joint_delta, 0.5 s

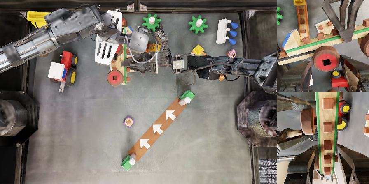R joints -32 24 33 -40 -59 112, 175 39 127, -2 100 -8, -1 -8 -100, 31. L joints 30 16 -9 -3 77 42, 222 72 160, -1 -11 -99, -97 22 -1, 51. Camera -6 -8 861, 12 1 -99, 0 -100 -1

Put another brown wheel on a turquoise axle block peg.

R498500498500495500469 L501507499500499500459
